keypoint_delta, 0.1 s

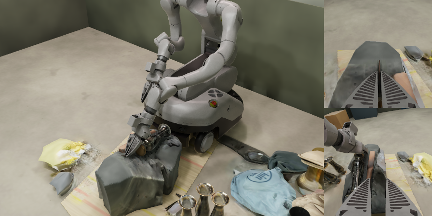R -88 1037 1585, -34 68 -65, -80 15 58, 40. L -173 1159 1282, -47 79 -41, -65 0 76, 5. Camera 1470, 0 56 83, 100 0 0

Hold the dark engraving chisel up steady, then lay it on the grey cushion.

R500500500504499497497500502 L499503501502500497496500504
